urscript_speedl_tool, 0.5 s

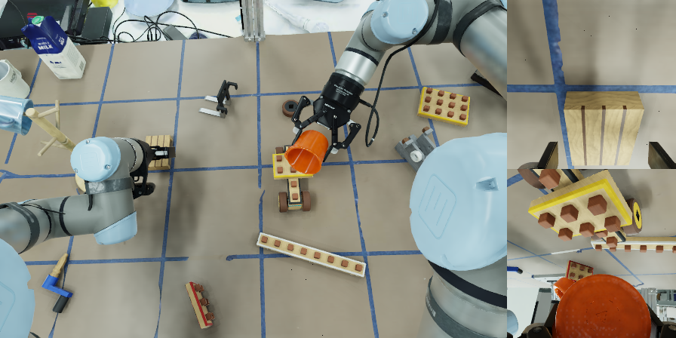R 88 633 330, -49 50 -72, 86 13 -49, 69. L -306 756 402, -2 87 50, -100 0 -3, 81. Camera 802, -5 91 42, 100 5 0

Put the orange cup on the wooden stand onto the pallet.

speedl(in_tool([-0.030, 0.047, 0.008, -0.03, -0.12, 0.27]), a=5) # right
rq_move(172) # right
speedl(in_tool([0.000, 0.000, 0.000, 0.00, 0.00, 0.00]), a=5) # left
rq_move(20) # left
